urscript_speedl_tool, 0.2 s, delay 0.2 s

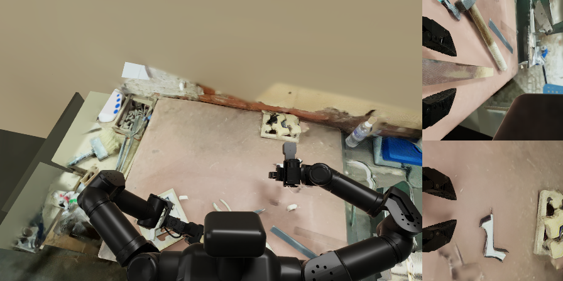R 296 1088 427, 3 94 33, 100 0 -8, 38. L 33 1148 120, 84 40 -36, -39 0 -92, 59. Camera 1176, -1 87 50, 100 1 0

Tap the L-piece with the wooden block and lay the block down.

speedl(in_tool([0.000, 0.000, 0.000, 0.00, 0.00, 0.00]), a=5) # right
rq_move(152) # right
speedl(in_tool([0.002, 0.000, -0.002, 0.00, 0.00, 0.00]), a=5) # left
rq_move(255) # left
